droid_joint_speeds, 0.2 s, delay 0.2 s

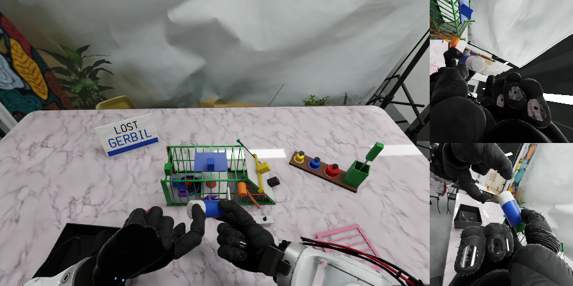R joints -103 -53 61 -114 86 20 -10, 364 -9 207, 67 58 46, -9 -55 83, 30, tips -3 -128 197, -7 -173 194, 4 -124 127, 12 -119 122, 28 -129 114. L joints 101 -40 -53 -109 117 32 46, 330 46 248, 73 -55 -40, 10 -49 86, 46, tips -36 128 189, -34 182 188, -11 135 117, 3 131 110, 8 131 91. Camera 160 -9 615, 69 1 -73, 2 -100 1

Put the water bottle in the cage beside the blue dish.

[0.00, 0.00, 0.00, 0.00, 0.00, 0.00, 0.00, 0.85, 0.000, 0.000, 0.000, 0.000, 0.000, 0.000, 0.000, 0.000, 0.000, 0.000, 0.000, 0.000, 0.000, 0.000, 0.000, 0.00, 0.00, 0.00, 0.00, 0.00, 0.00, 0.00, 0.48, 0.000, 0.000, 0.000, 0.000, 0.000, 0.000, 0.000, 0.000, 0.000, 0.000, 0.000, 0.000, 0.000, 0.000, 0.000]
